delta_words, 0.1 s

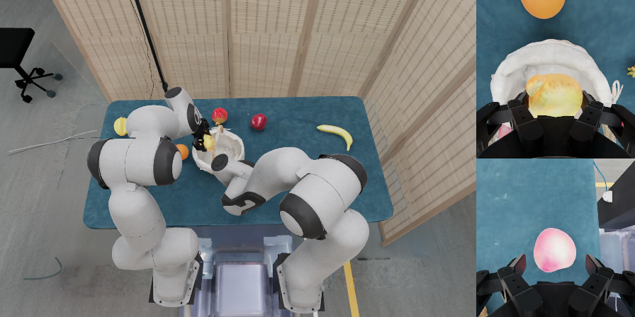R 55 1187 453, 34 94 -1, 0 -1 -100, 85. L -135 1132 687, 29 96 -7, 20 1 98, 69. Camera 1268, 1 88 47, 100 -1 0

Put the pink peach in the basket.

R right 10 down 28 away 1 tipaway 0 open 1 L right 10 down 33 near 1 tipaway 0 close 40
